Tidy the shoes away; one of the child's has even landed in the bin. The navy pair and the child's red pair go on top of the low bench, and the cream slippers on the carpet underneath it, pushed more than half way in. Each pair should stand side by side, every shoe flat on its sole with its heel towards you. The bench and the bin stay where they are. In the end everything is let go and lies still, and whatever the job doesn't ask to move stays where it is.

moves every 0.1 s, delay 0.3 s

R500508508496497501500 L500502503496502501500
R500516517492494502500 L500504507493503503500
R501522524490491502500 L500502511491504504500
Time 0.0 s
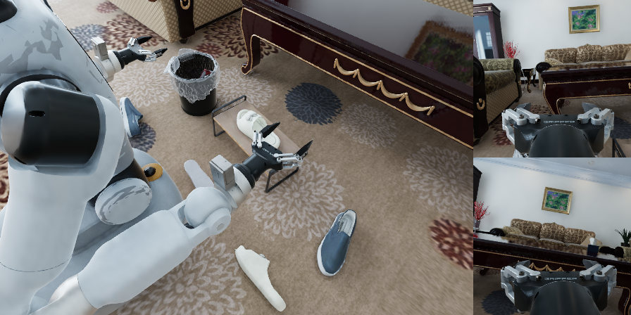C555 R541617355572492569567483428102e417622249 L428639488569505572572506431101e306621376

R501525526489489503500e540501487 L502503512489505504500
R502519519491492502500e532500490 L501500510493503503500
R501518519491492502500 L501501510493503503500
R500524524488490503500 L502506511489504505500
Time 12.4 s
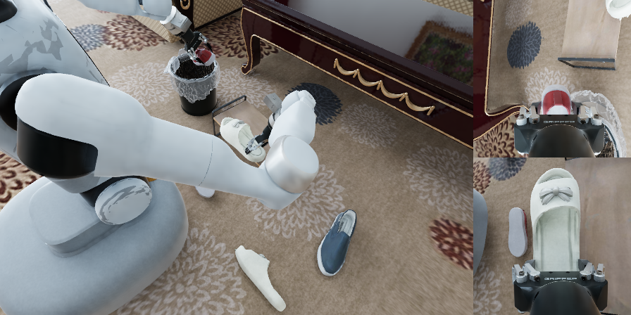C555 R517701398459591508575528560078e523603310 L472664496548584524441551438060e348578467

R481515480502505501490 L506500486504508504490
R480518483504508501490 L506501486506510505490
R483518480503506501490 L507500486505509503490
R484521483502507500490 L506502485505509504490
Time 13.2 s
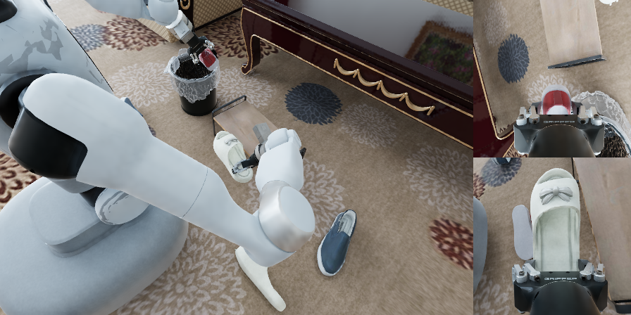C555 R506713384461589523584525547078e517608286 L477664487544586526422551464060e355576469

R491523490501508498490 L507504486504508503490
R491523494501509498490e490508492 L505505487504508503490e509505501
R497527503502515496490e486513493 L506507486506510505490e513506501
R492533501501517497490 L509510479505512505490
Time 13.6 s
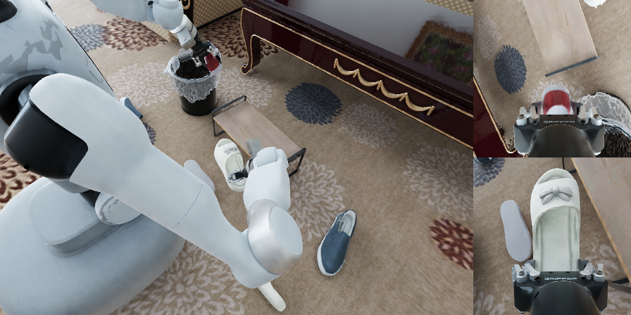C555 R503723379467590530591521537078e512612279 L480665481543587526415549478060e360576470

R490530507502518499490 L509511481505512505490
R495523514502519499490 L505512485505511505490
R497520516501520499490 L506511486505511505490
R497515520501520499490 L505512488504510505490
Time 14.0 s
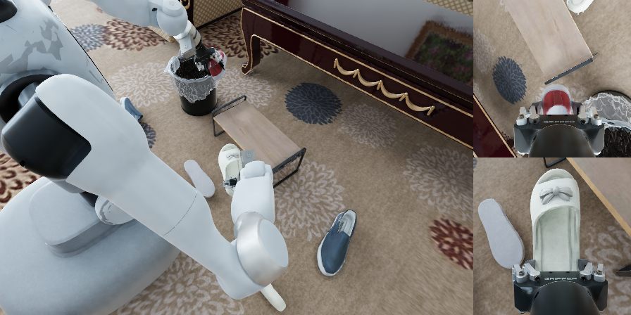C555 R502734381480590538597515517078e506618276 L483667475542587527411544494060e365577471

R496513521500519499490e480521511 L505512488504510504490
R496509522499519500490e482519515 L504512491504510504490
R495507524499519500490 L503513491503509505490
R494505525498519500490 L503512493503508504490
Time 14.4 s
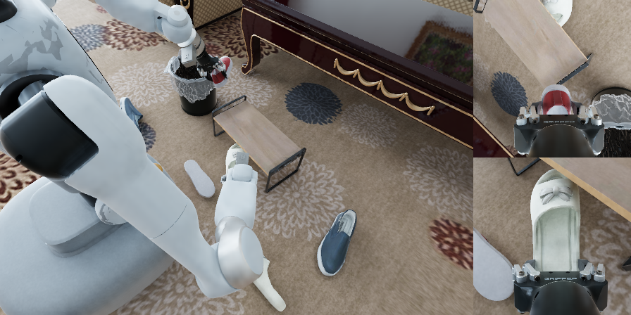C555 R502741388494590543599512488078e496628278 L486671469540588526408538512060e371578471

R493504525497519501490 L503512493503508504490
R495501525497519501490e483516528 L502512494502508504490
R496501524496519501490e487513531 L502511494502508504490
R499500523496517499490 L502510497503507503490
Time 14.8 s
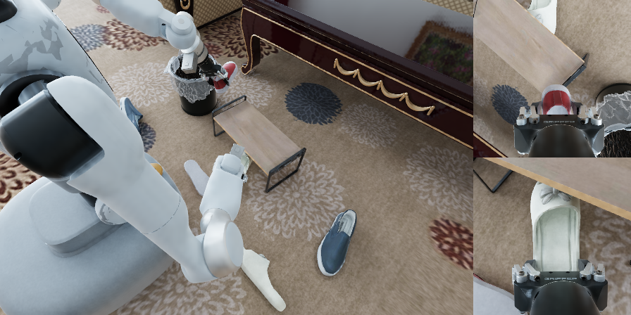C555 R501743397507591540591510461078e487637286 L488676465539589524409532526060e376578471

R498499526496517500490 L502510496502506503490
R500501521496518501490e487508537 L501508497501504502490
R501503519495518501490e493503538 L501505499e502506499
R508503516496514500490 L499503500
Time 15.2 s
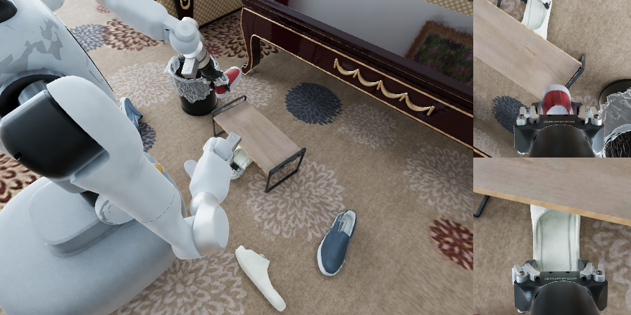C555 R500743407517593532578507437078e479643298 L489680462537590523411527537060e380579471

R506504515498510500490 L499502500
R507505505498506500490e509495518
R505505504498503500490e517492512 L499501501
R509504503 L499501501
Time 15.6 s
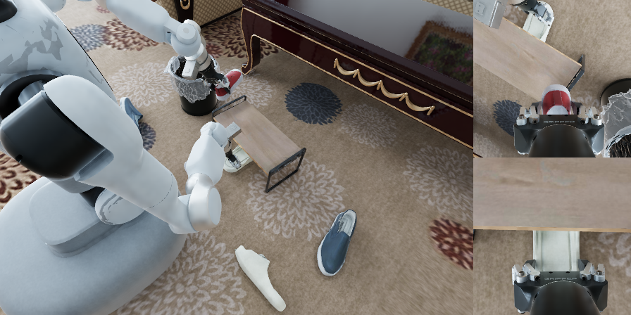C555 R501743414522595522562504421078e475645312 L489682462537590522412526540060e381580470

R508505503
R504505504
R504505505e515492508
R503503504e518491507
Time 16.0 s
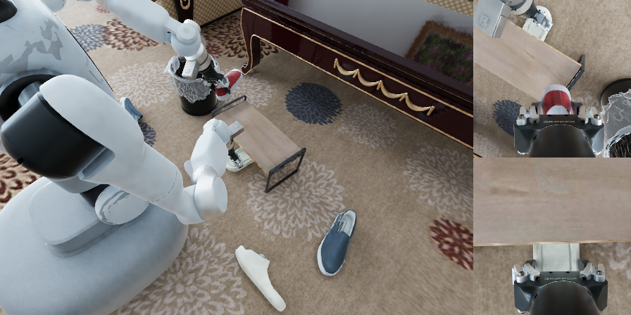C555 R504745416523595519558502419078e479643317 L489682462537590523412526540060e381580470

R506502501
R503504500
R500503500
Re504498501
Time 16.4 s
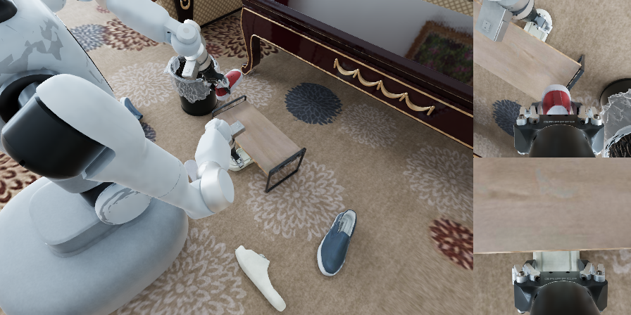C555 R505746418523595519558503419078e483640320 L489682462536590523412526540060e381580470

Re504498501
hold
R501501499
hold
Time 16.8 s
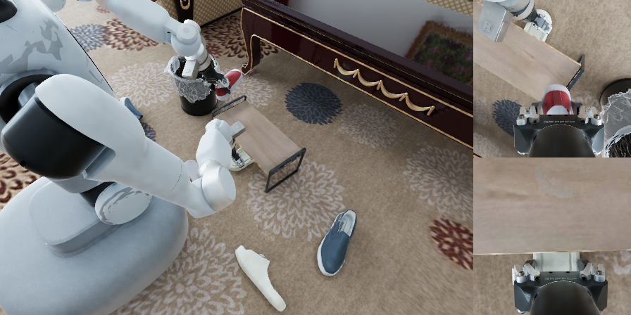C555 R505747418523595520558503419078e484640321 L489682462536590523412526540060e381580470

hold
hold
hold
R499501500500500501514
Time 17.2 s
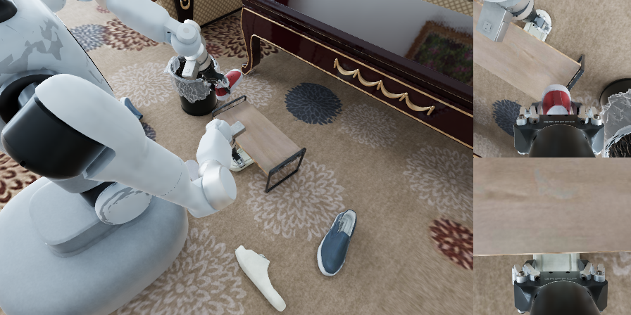C555 R505747418523595519558502419078e484640321 L489682462536590523412526540060e381580470

R500501500500500501513
R500500500500500500511
hold
hold
hold
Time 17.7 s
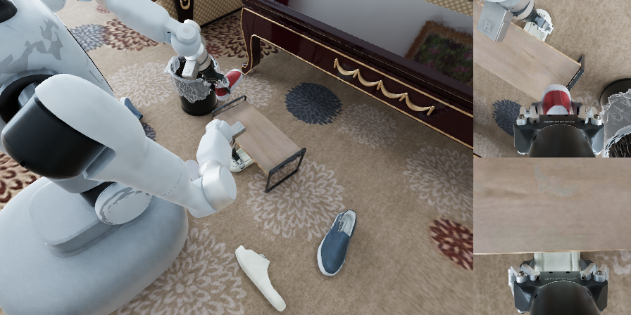C555 R505747418523595519558503419088e484640321 L489682462536590523412526540060e381580470

hold
R498489497
R496478494500499500500
R494474486499495500460
R495473480499491499460e523490472
R496479481499492500460e524488477
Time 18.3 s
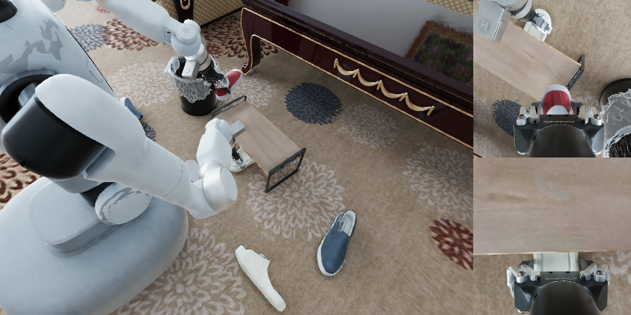C555 R505744417524595519558502419089e485639319 L489682462536590523412526540060e381580470

R501483479499491498460
R504485475498488498460
R505489470498488498464e525481473
R506491471499489498479e527477474 L500501500500501501490
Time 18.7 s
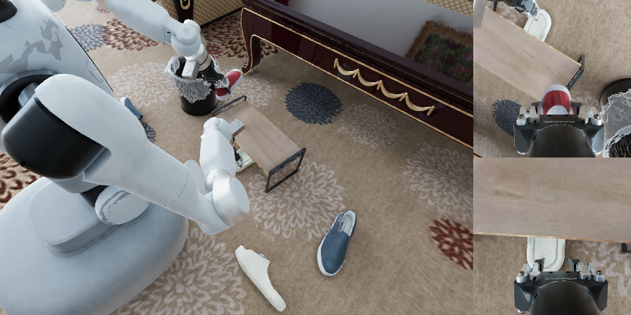C555 R505735409523595519566499425043e493636309 L489682462536590523412526540060e381580470

R507492470499488497494
R507494471498489498500
R506495471498489499500e522474479 L500505497501504502490
R510494470499487498500e524469478 L501510495502507503490
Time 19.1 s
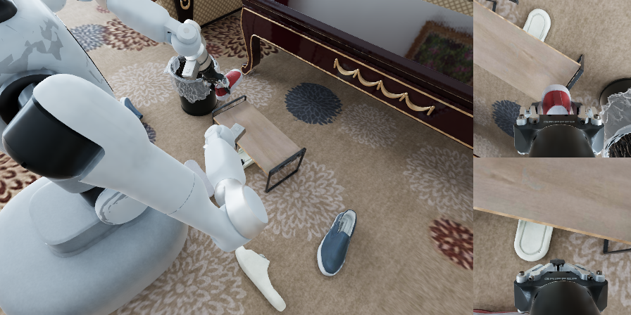C555 R508731397523595521578495437000e502628298 L489682462536591523412525540060e381580470

R511495472499489498500 L501510496502506503490
R508497471499490499500 L501514495503508504490
R508496470499488499500 L501519493504512506490
R509498472498490499500e516472488 L500517493503510505490
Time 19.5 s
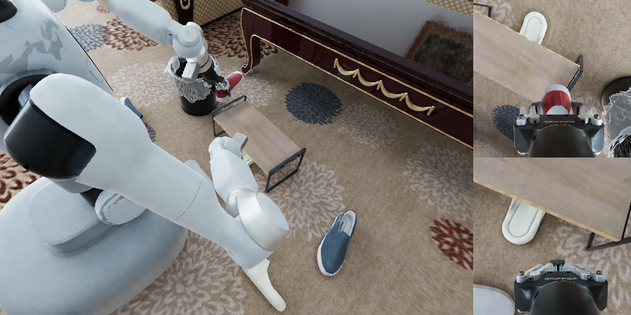C555 R512729384522595522587491451000e510618288 L489684461535591522414522545060e383580470

R508497474498490499500e516471491 L500516495503510505490
R510496471498488499500 L501518494503512506490
R510498473498491499500 L501515494502509505490
R509497474497491500500 L501515496503509505490
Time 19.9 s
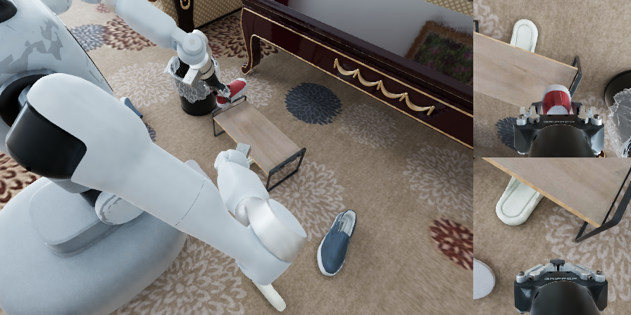C555 R515728373520595524593489465000e515608281 L490690458532592521420514558060e388581469

R508496472497488501500e509473490 L500517495504512506490
R513496468496489500500e509472490 L501517494503512506490
R512496469496489500500 L500518497503509505490
R511495468495488501500 L500519499503508504490e510511495
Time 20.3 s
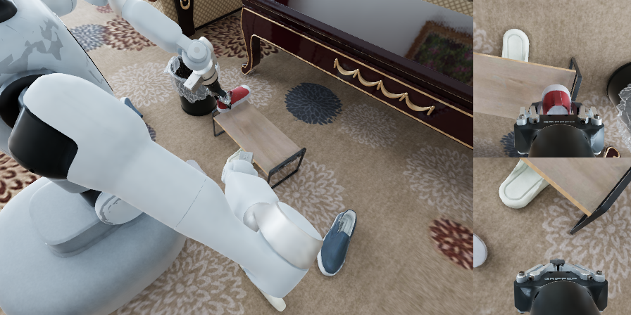C555 R519727363517596524597488481000e518599275 L491696456529594521429506570060e394582468

R509497477496493501500 L498513498501505503490e504509497
R509496479497493501500 L498512500
R510495473495488501500 L501514501
R513495472495491500500e504479496 L499514500
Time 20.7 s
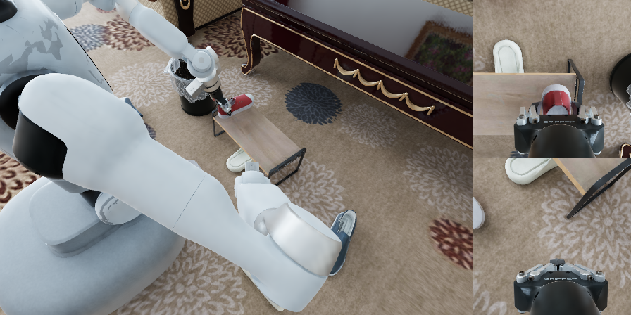C555 R524725350512597521599488497000e521589271 L491703454525595521439499579060e399584466

R512494475496491501500e504480497 L498512500
R512493469495487502500 L500511501
R514494469494490501500 L499511500
R513494470495490501500 L499507500
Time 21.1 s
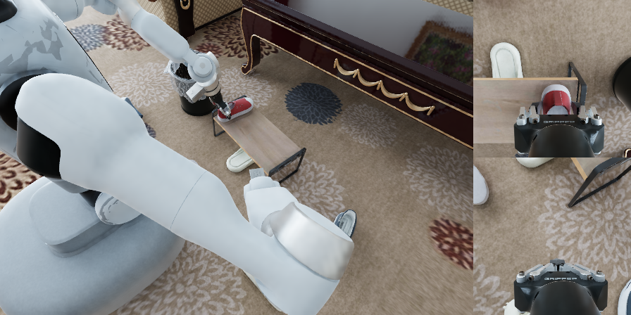C555 R527723341508598517599490513000e521582268 L491707454525595520439499579060e400587465

R512492469495486502500 L499503501
R513494472496491501500
R512494476498491501500
R510493470498487503500
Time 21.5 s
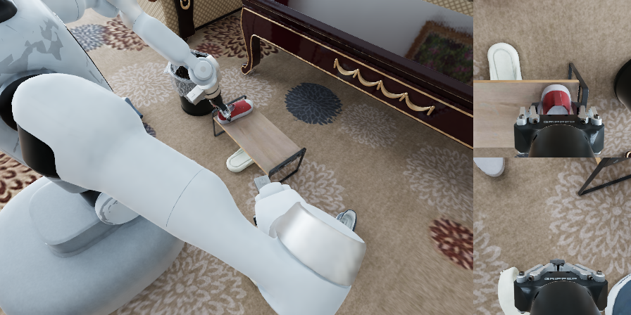C555 R531720330503599511595494532000e521576265 L491710454525595520439499579060e400588464

R513493467497489502500
R513493471499490501500
R509494476500491501500
R509496476499493501500
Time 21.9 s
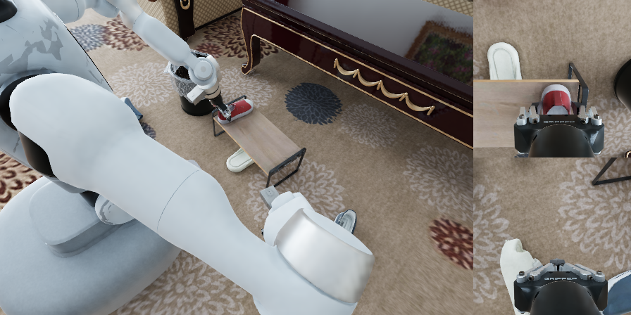C555 R534718318498600507588498548000e520571261 L491710454525595520439499579060e400588464

R507496482500494501500
R507497485500496501500
R505498487500497501500
R504498490
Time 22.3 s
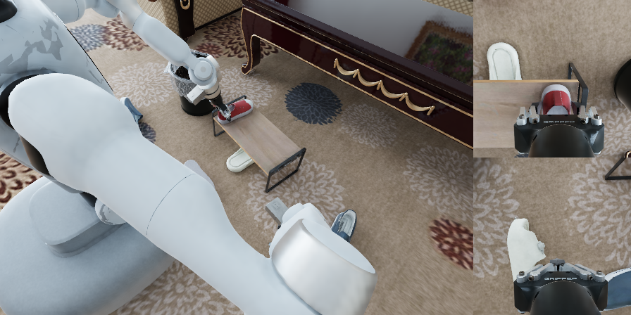C555 R538715310495600506581500559000e517568257 L491711454525595520439499579060e401588464

R504498490500498500500
R503498491500497500500
R504498492
R503499493500499500500
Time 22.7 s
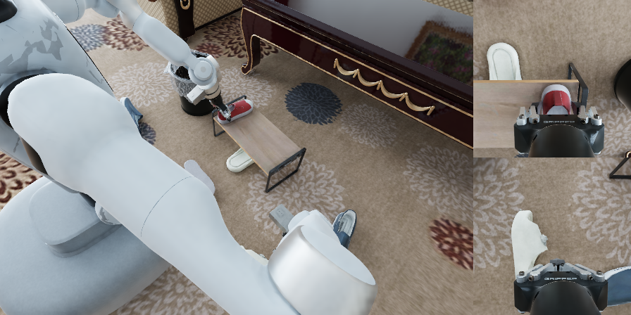C555 R539714305494600507578501563000e516567255 L491711454525595520439499579060e401588464

R502499495
R502499495500499500500
R501500496
R501500497
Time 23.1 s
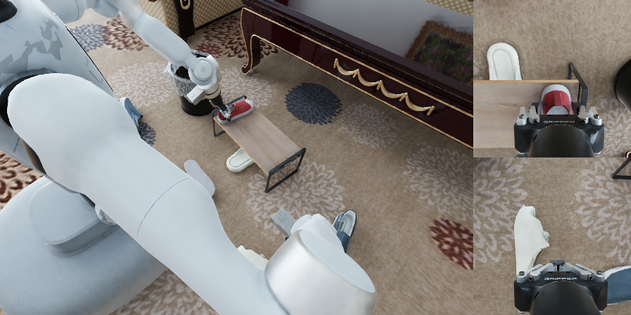C555 R540714303494600507576500565000e515566254 L491711454525595520439499579060e401588464

R501500498
hold
hold
hold
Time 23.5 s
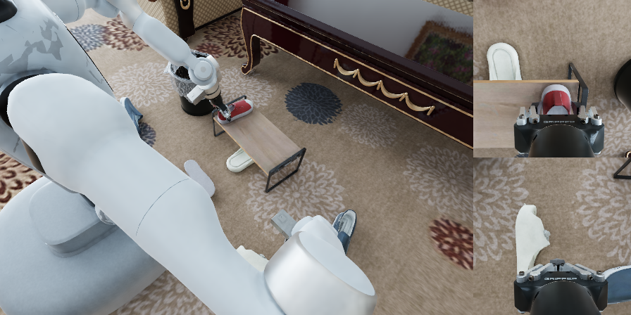C555 R540714302494600507576500566000e515566254 L491711454525595520439499579060e401588464

L500500500500500501514
L500500500500500501513
L500500500500500500511
L500499500
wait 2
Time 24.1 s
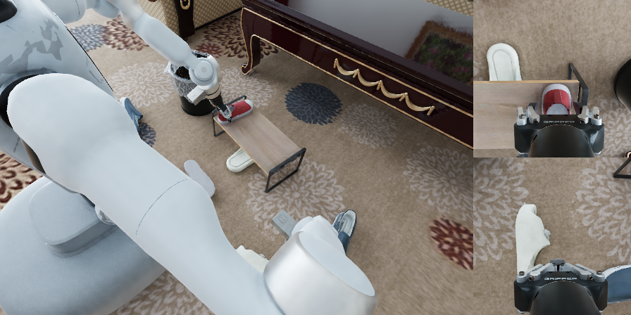C555 R540714302494600507576500565000e515566254 L491711454524595520439499579070e401588464

hold
R499507507 L497489498
R497515513500499500500 L494479496
R494522519 L492470494499501500500
R493524519 L488467492499503500500
R494519514 L491475494
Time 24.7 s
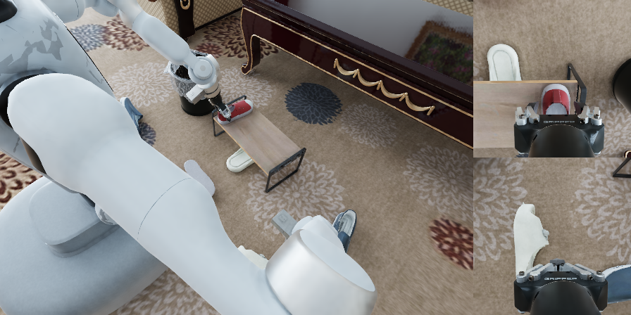C555 R540715304494600507576500566000e516567255 L490708454524595521439498579072e400587465

R495519511 L482484498497505502529
R496523510500499500500 L471487503496508504529
R496521510 L473489509497506503520
R496520505 L474496507497505503506e474495505
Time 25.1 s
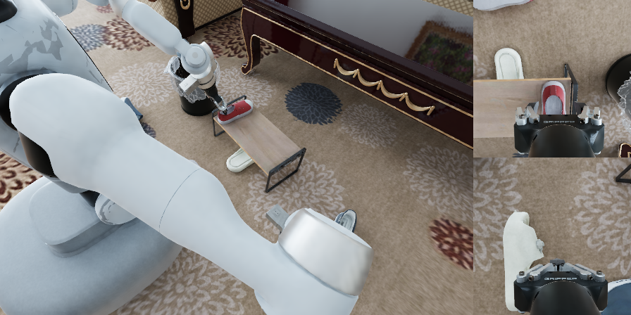C555 R538723310494600507575500566000e521572264 L485697452524595518442499581076e393581468

R497523503 L469501509496504504500e472496504
R496524502 L467503511496503503500
R496521501e499519507 L468504512497502503500
R495519500e497518505 L466506512497500504500
